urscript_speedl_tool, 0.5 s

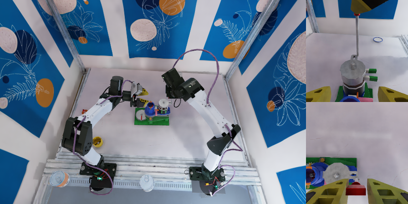R 129 683 515, 2 79 61, 100 -2 0, 17. L -19 738 509, 97 23 8, 8 0 -100, 48. Camera 991, 2 84 55, 100 -3 0

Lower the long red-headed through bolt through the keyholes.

speedl(in_tool([0.001, 0.001, 0.001, -0.01, -0.01, 0.00]), a=5) # right
rq_move(248) # right
speedl(in_tool([0.000, 0.000, 0.000, 0.00, 0.00, 0.00]), a=5) # left
rq_move(122) # left
